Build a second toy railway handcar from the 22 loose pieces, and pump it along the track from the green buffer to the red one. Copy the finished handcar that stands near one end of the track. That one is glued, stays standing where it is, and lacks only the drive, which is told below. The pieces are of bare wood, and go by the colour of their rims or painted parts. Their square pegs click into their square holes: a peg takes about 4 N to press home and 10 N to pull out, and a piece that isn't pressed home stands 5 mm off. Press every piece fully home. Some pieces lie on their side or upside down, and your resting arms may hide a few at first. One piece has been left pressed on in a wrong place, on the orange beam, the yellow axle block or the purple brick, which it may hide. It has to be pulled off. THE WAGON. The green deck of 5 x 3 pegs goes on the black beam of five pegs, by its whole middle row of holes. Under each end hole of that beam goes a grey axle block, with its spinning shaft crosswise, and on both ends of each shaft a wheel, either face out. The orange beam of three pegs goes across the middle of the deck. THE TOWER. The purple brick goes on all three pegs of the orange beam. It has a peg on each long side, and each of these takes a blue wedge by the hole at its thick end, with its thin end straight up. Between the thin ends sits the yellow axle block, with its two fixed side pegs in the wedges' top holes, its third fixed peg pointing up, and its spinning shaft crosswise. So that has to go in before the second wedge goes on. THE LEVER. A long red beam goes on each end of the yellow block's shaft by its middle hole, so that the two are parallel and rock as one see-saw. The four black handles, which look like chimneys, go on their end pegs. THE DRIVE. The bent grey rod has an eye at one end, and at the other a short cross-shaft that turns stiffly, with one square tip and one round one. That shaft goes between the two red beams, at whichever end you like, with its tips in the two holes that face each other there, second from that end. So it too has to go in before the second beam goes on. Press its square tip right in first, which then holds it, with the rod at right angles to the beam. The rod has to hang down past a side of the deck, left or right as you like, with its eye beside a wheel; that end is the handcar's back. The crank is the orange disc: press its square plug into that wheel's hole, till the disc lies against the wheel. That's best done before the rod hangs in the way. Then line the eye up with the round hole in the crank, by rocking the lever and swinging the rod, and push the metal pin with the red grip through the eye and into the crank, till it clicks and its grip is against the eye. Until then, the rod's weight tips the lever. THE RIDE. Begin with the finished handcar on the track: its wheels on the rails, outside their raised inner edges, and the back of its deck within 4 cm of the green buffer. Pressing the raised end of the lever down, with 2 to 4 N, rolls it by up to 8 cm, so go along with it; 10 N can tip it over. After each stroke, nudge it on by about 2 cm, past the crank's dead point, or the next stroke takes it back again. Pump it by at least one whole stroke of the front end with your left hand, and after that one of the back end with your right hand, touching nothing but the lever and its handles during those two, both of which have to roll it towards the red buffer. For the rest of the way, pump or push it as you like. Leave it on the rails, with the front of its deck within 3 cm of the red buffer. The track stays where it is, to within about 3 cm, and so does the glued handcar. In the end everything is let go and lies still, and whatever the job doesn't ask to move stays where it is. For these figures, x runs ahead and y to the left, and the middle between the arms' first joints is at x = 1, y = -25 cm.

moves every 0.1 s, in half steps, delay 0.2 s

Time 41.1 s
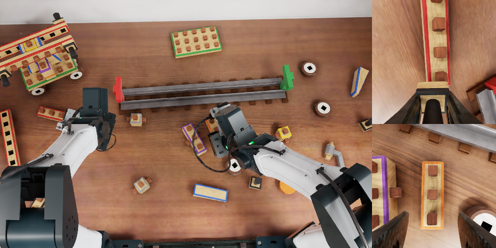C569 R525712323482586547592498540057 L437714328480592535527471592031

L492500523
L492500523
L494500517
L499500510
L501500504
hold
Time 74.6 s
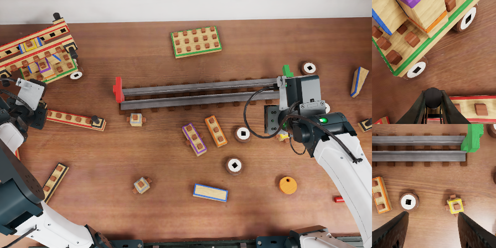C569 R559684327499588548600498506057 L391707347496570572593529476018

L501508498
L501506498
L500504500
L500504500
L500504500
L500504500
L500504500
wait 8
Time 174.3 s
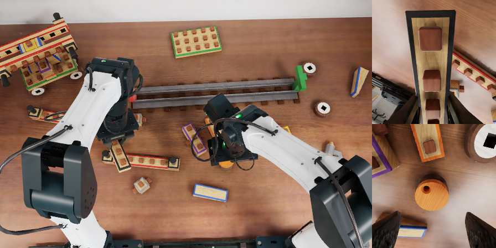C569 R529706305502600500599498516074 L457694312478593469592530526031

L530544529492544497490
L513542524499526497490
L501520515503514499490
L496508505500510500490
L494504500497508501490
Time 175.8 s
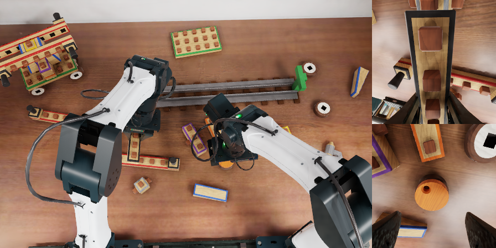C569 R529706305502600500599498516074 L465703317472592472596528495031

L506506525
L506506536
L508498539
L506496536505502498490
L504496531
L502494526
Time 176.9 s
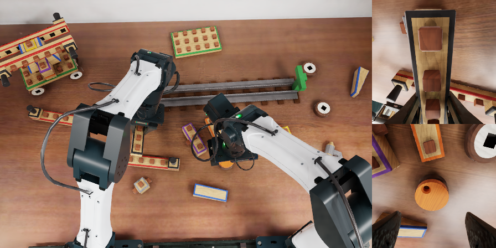C569 R529706305502600500599498516074 L467707323471591471596528493031

L486492497
L485490495
L486488493
L486488493
L487488495
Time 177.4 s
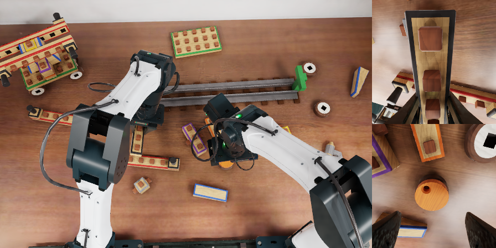C569 R529706305502600500599498516074 L466707324470592473595528492031

L487488495
L487488495
L487488495
L489488496
L494490498
L500490500
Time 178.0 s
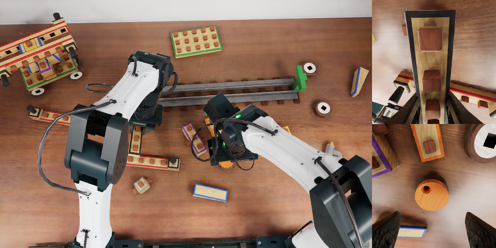C569 R529706305502600500599498516074 L464707323470591472596529493031

L504492501
L504492501
L506492502
L503494499
L501498498
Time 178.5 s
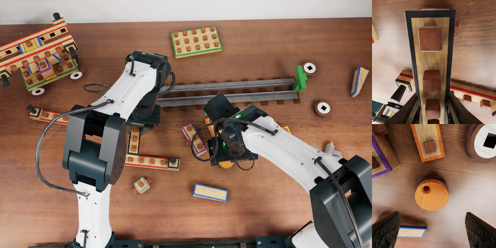C569 R529706304502600500599498516074 L464706323471591472596529493031

L499500496
L499504497
L499504497
L498504499
L497502501
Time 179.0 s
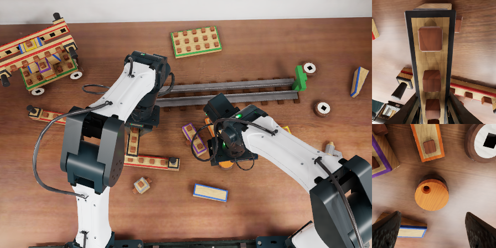C569 R529706304502600500599498516074 L464706321470591471596529493031

L496504501
L497504501
L499504504
L501504504
L501504504
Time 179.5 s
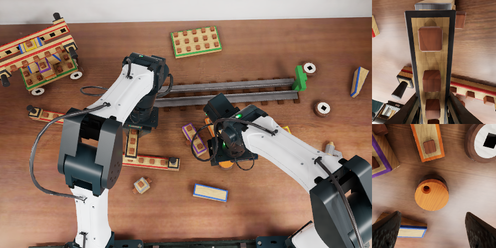C569 R529706304502600500599498516074 L463706321471591472596529494031

L501504504
L501504504
L499504502
hold
hold
hold
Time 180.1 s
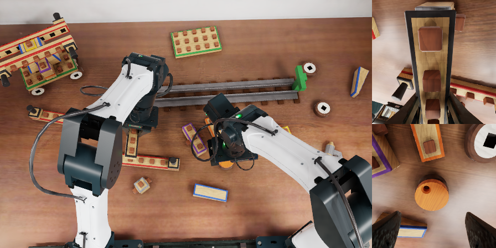C569 R529706304502600500599498516074 L463706321471592473596528494031

hold
L500498500
L500494500
L500492500
L500488500
L503484492
L502482488
L503482484
L505484487
L506488483500502500490
L507492481
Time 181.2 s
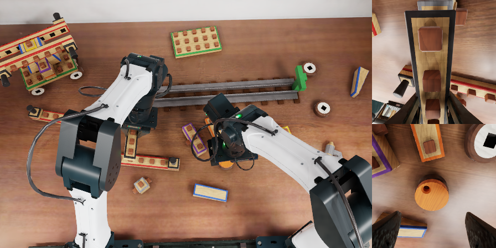C569 R529706304502600500599498516074 L462704320471592473596528494031

L507492479
L507492486
L509494493
L511494498
L511496500
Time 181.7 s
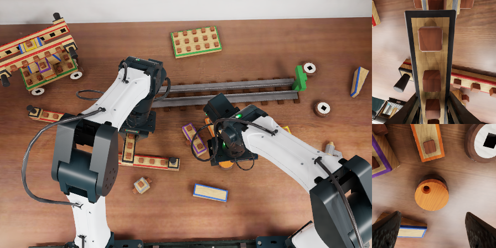C569 R529706304502600500599498516074 L461704317471591471596528493031

L511496500
L511496500
L509496499
L504496499
hold
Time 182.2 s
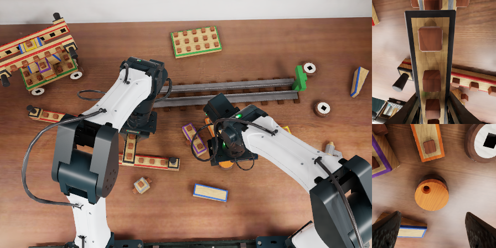C569 R529706304502600500599498516074 L463703317471592472596528492031

hold
hold
hold
L504504514
L508508526500502500490
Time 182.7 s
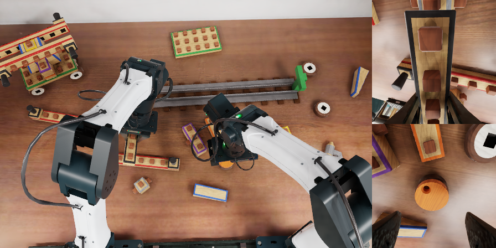C569 R529706304502600500599498516074 L463703317471592473596528493031

L511510536
L510514537
L507520530493502502490
L506522525493502502490
L505520523495502502490
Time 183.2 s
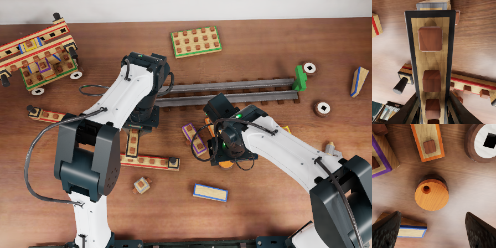C569 R529706304502600500599498516074 L464703321472593475596527494031

L504518520496502501490
L500516513493502502490
L496518505493502502490
L491518501493502502490
L488518498493502502490
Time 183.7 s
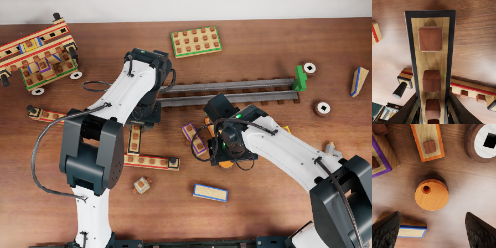C569 R529706304502600500599498516074 L465703323472593475596527494031

L487520495493502502490
L486520491493504502490
L488516492493504502490
L489512496496504501490
L491508501
L489506500
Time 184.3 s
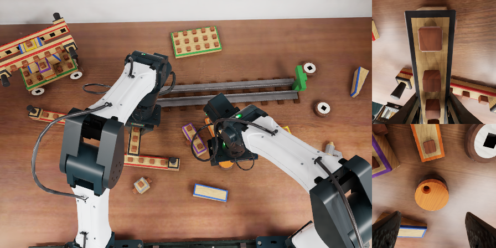C569 R529706304502600500599498516074 L465705322472592474596528493031

L489504500
L491504501
L491504501
L493504502
L496504501
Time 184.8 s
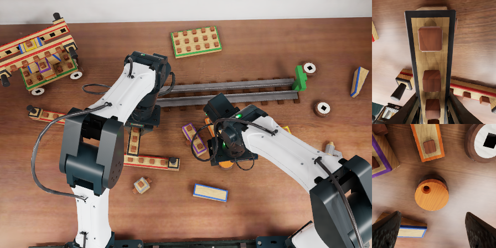C569 R529706304502600500599498516074 L464705322472592474596527492031

L497504501
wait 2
L496504499
L496504499
L493506495
L492506493
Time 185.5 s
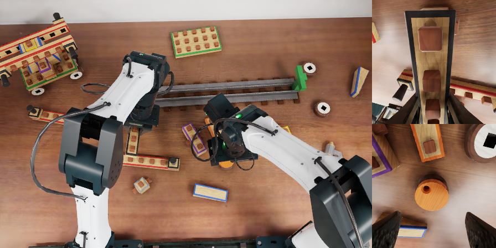C569 R529706304502600500599498516074 L464705322471592474596527492031

L492504493
L494500494
L494498494
L492498493
L491498490
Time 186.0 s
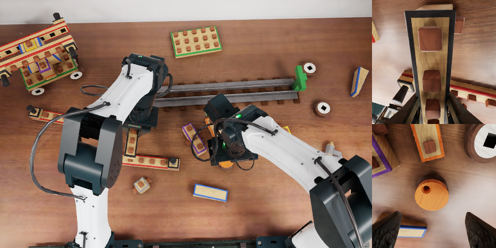C569 R529706304502600500599498516074 L462707322471592473596528491031

L491498490
L493498489
L497496490
L496496492
L496496492
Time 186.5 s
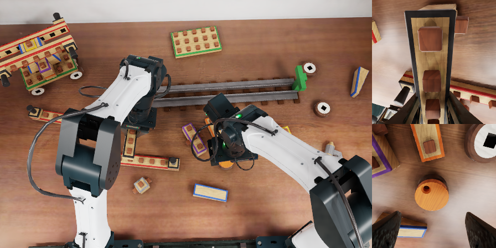C569 R529706304502600500599498516074 L461707321471592474596528491031

L496496492
L498496493
L500498494
L501498496
hold
hold
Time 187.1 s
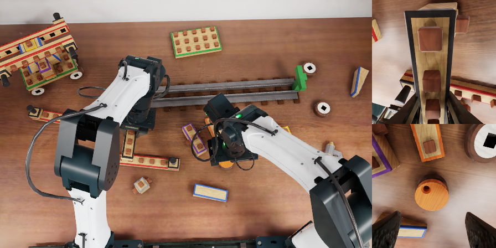C569 R529706304502600500599498516074 L461707321471592474596528491031

hold
L501504498505496493490
L499508497509494486490
L499512497515496482490
L499514497515498480490
L499516496515502480490
L500516494515502480490
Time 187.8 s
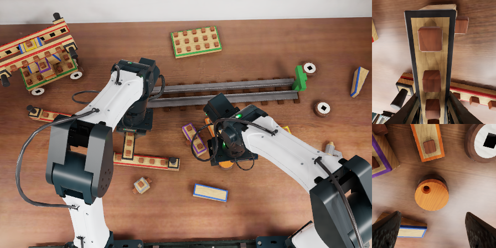C569 R529706304502600500599498516074 L460708320479596481598520496031

L502516494514502479490
L503516492514504477490
L505518493514504477490
L505518493514504477490
L505524485506504483490
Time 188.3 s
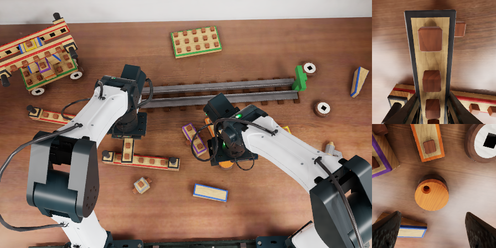C569 R529706304502600500599498516074 L459710320493600495600507499031

L505526480500504487490
L503528478494502492490
L500528477494502494490
L500528477491500495490
L502528471485502499490
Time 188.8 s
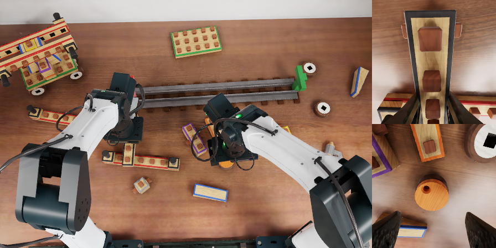C569 R529706304502600500599498516074 L460713319502600501600498498031

L501530466480502502490
L501534462477502505490
L501536460475502506490
L501536460475502504490
L501536460477502505490
L501536460477502505490
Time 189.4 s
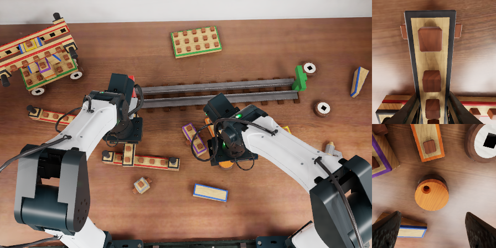C569 R529706304502600500599498516074 L460713319503600501600497498031

L501536460477502505490
L501536460477500505490
L501536460477500505490
L501536460477500505490
L501536460477502505490
L498544451471500503490
L494548443467500503490
L497552435465500503490
L495552435465500503490
L498554434469500504490
L500556432471502505490
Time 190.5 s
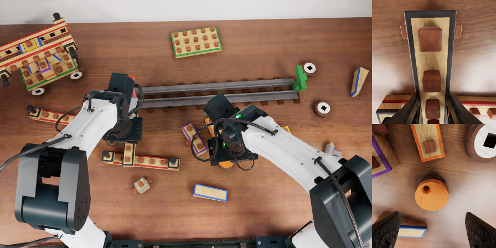C569 R529706304502600500599498516074 L460713319503600501600497498031

L503552437470502507490
L505548438465502509490
L500544441464500506490
L495544441462500506490
L496548437466500505490
L501548449476500502490
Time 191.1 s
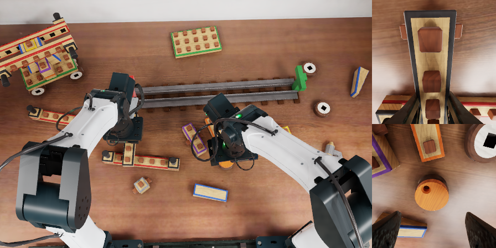C569 R529706304502600500599498516074 L460713318502600496600498497031

L501546449478500503490
L502544452478500503490
L501544454478500503490
L501544454478500503490
L501544454478500503490
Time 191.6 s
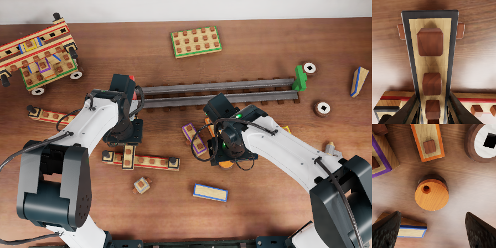C569 R529706304502600500599498516074 L459714317502600496600498498031

L501544454476500502490
L501544454476500502490
L501544454478500503490
L500544451475500504490
L501542454477500505490
L502528477488500504490
L503512499497500503490
L504506506501500503490
L505498517508500503490
L505498517508500503490
L504498512505500504490
L504498512505500504490
L504498512506500502490
L502498511505500504490
L504498512505500504490
L502498513
L500498513
L500498513
L500498511
L500498511
L500498511
R509496524501502503460 L500480511
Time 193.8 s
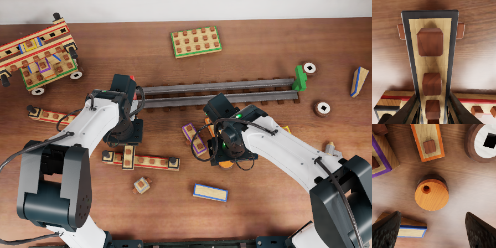C569 R529706304502600500599498516074 L459714317501600496600499498031

R516490550504502506460 L500460511
R538478592510502508460 L500438511
R550470617515502512465 L505420517507502498490
R569464630519500511477 L507434522510502495490
R579464627522496510500 L508456520510502495490
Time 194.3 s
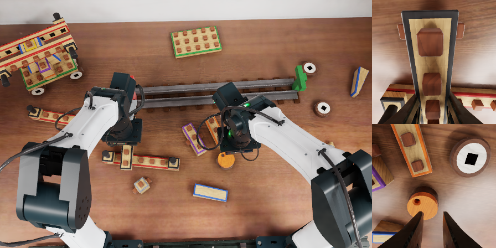C569 R535704316499600503599501511002 L458709317499600494600501498031

R591466623523494508500 L507476511506500496490
R597466616523492506500 L506482506
R609466608524492504500 L506482506
R614466599525492500500 L506482506
R623466590524492498500 L507482509
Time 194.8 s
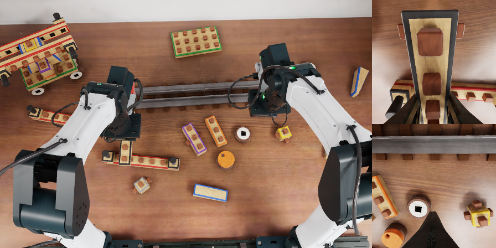C569 R556697340495598517600504507000 L459705318499600497600501498031

R627468585525492496500 L506486508
R627474574523494493500 L505492504
R624478562522494493500 L504498499
R607490552517492493500
R592498547515492493500
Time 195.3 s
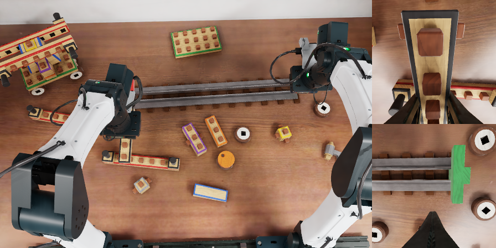C569 R583692355498595531600501504000 L459703319500600499600500498031

R553518537510492495500
R521530531507492498500
R503522522504494499500
R500512513
R497504508
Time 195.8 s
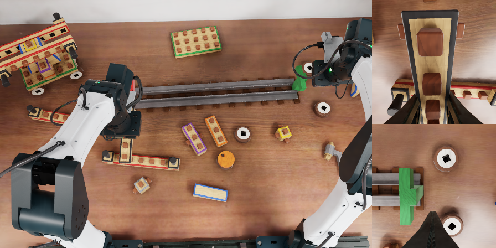C569 R595696361501593536600497506000 L459703319501600499600499498031

R497502508
R497502508
R499502504
R499504502
hold
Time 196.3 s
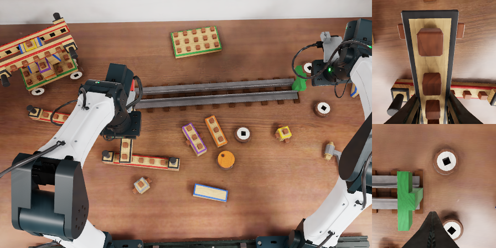C569 R595696362500593537600497507000 L459703319501600499600499498031

hold
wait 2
R497522508
R495546515
R494558511
R494560500493502502500
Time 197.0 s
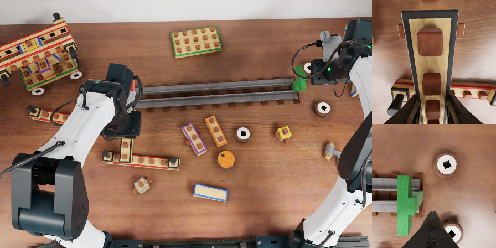C569 R595698365500592540600496508000 L459703319501600499600499498031

R492548493493502502500
R492534493
R490526492
R490524492
R482522490
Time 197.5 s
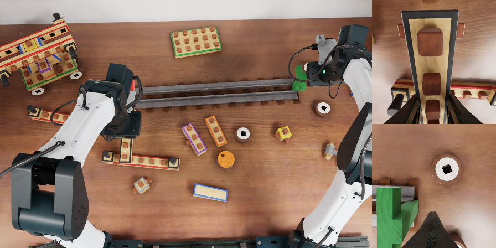C569 R596705367500592540600496508000 L459703319501600499600499498031

R477518488
R470516488
R470512488
R472510488
R475508487
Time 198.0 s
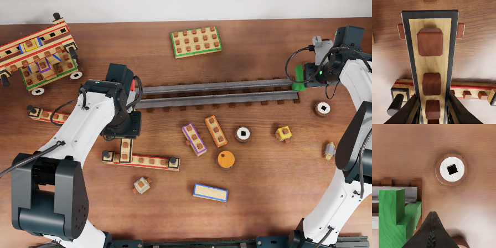C569 R593706367499592539600497508000 L459703319501600499600499498031

R475504487
R470502488
R466500488
R460498488
R458498487
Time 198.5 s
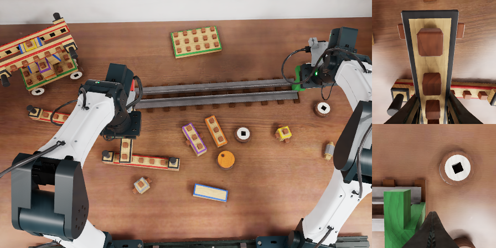C569 R592708367502592538600496506000 L459703319501600499600499498031

R451498487498496506500
R445498487498494506500
R446496485498494506500
R446496485497492508500
R446496485497492508500
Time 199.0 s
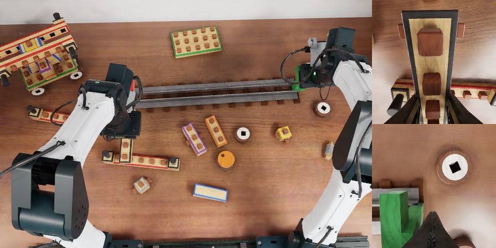C569 R593708367505592538600493503000 L459703319501600499600499498031

R445496487499492510500
R445496487499492510500
R444496485499490510500
R447496488497490509500
R451496489497490509500
